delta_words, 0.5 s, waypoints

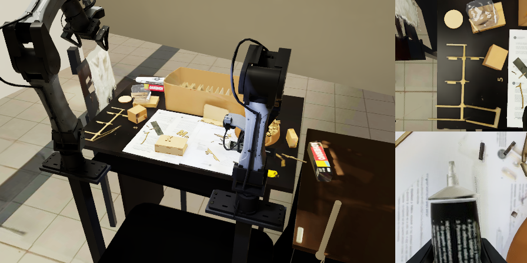R 148 681 890, -34 90 26, 30 -16 94, 32. L -350 398 1073, 13 90 43, 96 0 -30, 98. Camera 712, 0 57 82, 100 0 0

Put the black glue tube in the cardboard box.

R left 15 up 140 away 61 tipaway 5 cw 2 close 4
